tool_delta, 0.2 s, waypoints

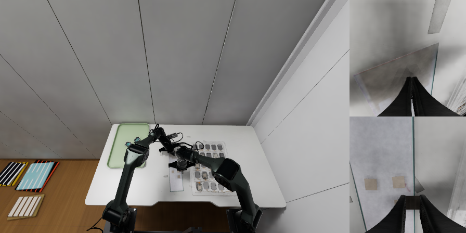R 55 927 343, 0 100 -2, 100 1 6, 15. L 10 960 467, 46 85 -25, 88 -47 5, 0. Camera 977, 1 76 65, 100 -1 0

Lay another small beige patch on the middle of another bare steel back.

R523547477499501497496 L499490509501499498500
